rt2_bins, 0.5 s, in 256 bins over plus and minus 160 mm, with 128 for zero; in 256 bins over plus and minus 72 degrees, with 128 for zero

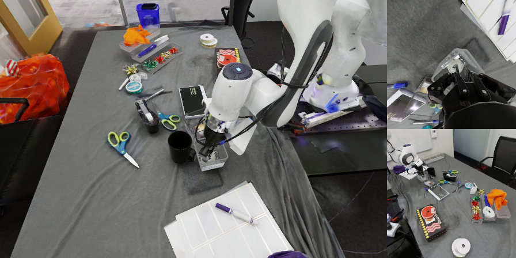R 523 237 48, 17 8 -98, 58 80 17, 25. Camera 607 599 679, -6 -61 -79, -100 10 0

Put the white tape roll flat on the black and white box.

0 128 129 117 128 128 128 183
